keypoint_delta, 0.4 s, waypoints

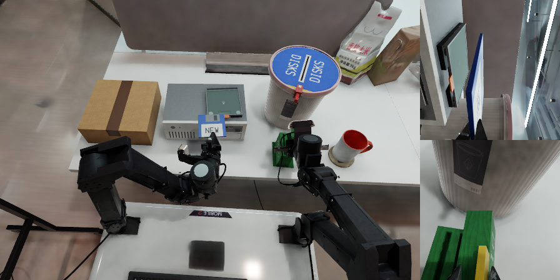R 311 729 475, 14 49 86, 98 -17 -6, 17. L 13 670 445, 9 3 100, -1 -100 3, 3. Camera 864, 1 84 54, 100 -1 0

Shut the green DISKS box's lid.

R448511506562509486537477496 L500500500500505500500496500
